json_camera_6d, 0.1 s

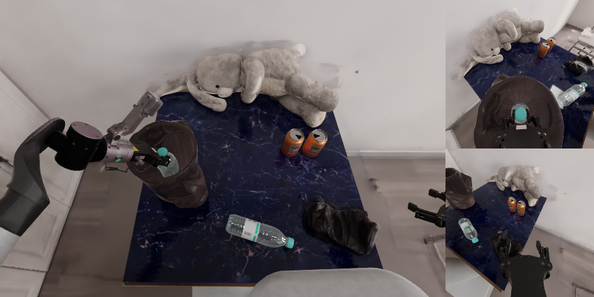R 508 132 587, -37 -33 87, 89 -39 23, 71. L -180 18 691, 41 8 91, 71 60 -38, 30. Camera 823, 0 -53 -85
{"right": {"position": [0.508, 0.132, 0.587], "rotation": [-0.266, -0.859, -0.437, 0.889, -0.393, 0.233], "gripper": 0.071}, "left": {"position": [-0.180, 0.018, 0.691], "rotation": [0.571, -0.799, -0.191, 0.709, 0.597, -0.376], "gripper": 0.030}}

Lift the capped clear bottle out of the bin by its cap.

{"right": {"position": [0.508, 0.132, 0.587], "rotation": [-0.266, -0.859, -0.437, 0.889, -0.393, 0.233], "gripper": 0.071}, "left": {"position": [-0.179, 0.011, 0.684], "rotation": [0.571, -0.796, -0.202, 0.708, 0.602, -0.370], "gripper": 0.000}}
